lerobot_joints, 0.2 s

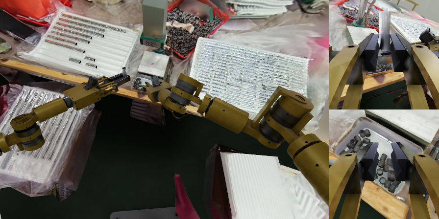R joints -22 86 23 -52 28 63 51, 668 -55 29, 65 17 -74, 25 -97 -1, 18. L joints 35 58 -12 -78 -3 8 -85, 637 47 139, 55 -78 -29, -68 -62 39, 16. Camera 151 -36 915, 40 -7 -91, -8 -100 5
{"right_j1.pos": -22.3, "right_j2.pos": 85.9, "right_j3.pos": 22.6, "right_j4.pos": -52.0, "right_j5.pos": 27.9, "right_j6.pos": 63.1, "right_j7.pos": 50.6, "right_grip.pos": 20, "left_j1.pos": 35.4, "left_j2.pos": 57.9, "left_j3.pos": -11.5, "left_j4.pos": -77.5, "left_j5.pos": -2.9, "left_j6.pos": 7.6, "left_j7.pos": -84.7, "left_grip.pos": 17}

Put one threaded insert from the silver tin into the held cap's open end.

{"right_j1.pos": -22.8, "right_j2.pos": 88.9, "right_j3.pos": 23.9, "right_j4.pos": -46.2, "right_j5.pos": 26.4, "right_j6.pos": 61.4, "right_j7.pos": 49.7, "right_grip.pos": 19, "left_j1.pos": 35.4, "left_j2.pos": 57.9, "left_j3.pos": -11.5, "left_j4.pos": -77.5, "left_j5.pos": -2.9, "left_j6.pos": 7.6, "left_j7.pos": -84.7, "left_grip.pos": 0}
